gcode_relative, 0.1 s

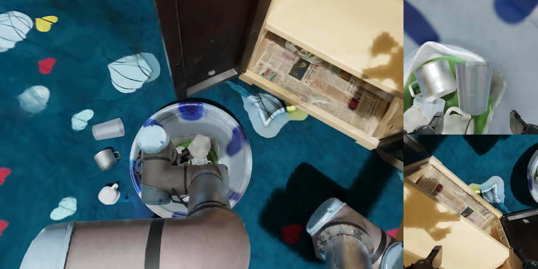R 376 -274 622, 47 3 -88, -2 100 3, 87. L 343 296 130, -13 -7 -99, -33 94 -2, 87. Camera 209 219 1101, 24 -4 -97, -14 -99 0

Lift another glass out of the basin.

T1 G91 G1 X0.0 Y0.0 Z0.0 A0.0 B0.0 C0.0 S87.6
T2 G91 G1 X-0.2 Y-0.2 Z-4.1 A0.0 B0.0 C-0.1 S87.2
